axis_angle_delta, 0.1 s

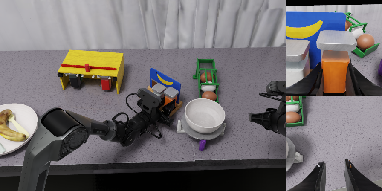R 232 -351 186, 73 -14 -66, -18 -98 0, 23. L 421 -90 49, 73 -67 -10, -67 -74 0, 32. Camera -251 0 726, 72 0 -69, 0 -100 0

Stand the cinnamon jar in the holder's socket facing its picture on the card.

right position: 0.0 0.0 0.0; gripper: 2.4
left position: 0.0 0.0 -0.5; rotation: 0.48 0.87 0.13 1.0; gripper: 0.0
